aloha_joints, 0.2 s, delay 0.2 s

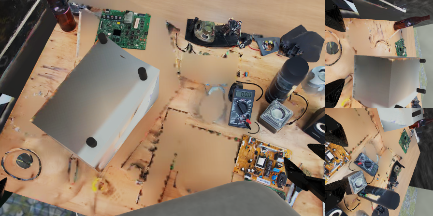R joints 43 -16 -27 -132 -8 29 41, 315 -328 200, 72 34 -60, 43 -90 1, 68. L joints 35 21 38 -108 7 12 -60, 308 423 179, 68 -45 -58, -56 -83 -2, 92. Camera 147 9 975, 36 -1 -93, -3 -100 0
[0.619, 0.364, 0.660, -1.879, 0.117, 0.207, -1.051, 1.00, 0.755, -0.273, -0.478, -2.307, -0.133, 0.509, 0.708, 0.73]

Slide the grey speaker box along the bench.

[0.554, 0.423, 0.598, -1.800, 0.107, 0.167, -1.084, 1.00, 0.718, -0.331, -0.336, -2.381, -0.145, 0.613, 0.576, 0.64]
